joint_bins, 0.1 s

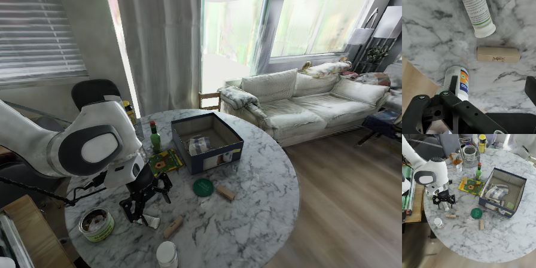R joints -39 0 7 -151 -51 155 107, 369 -268 104, -2 -39 -92, 100 -5 0, 82. Camera 229 -515 583, 67 46 -59, 58 -82 2

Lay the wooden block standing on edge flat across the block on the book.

129 136 127 133 119 127 139 255
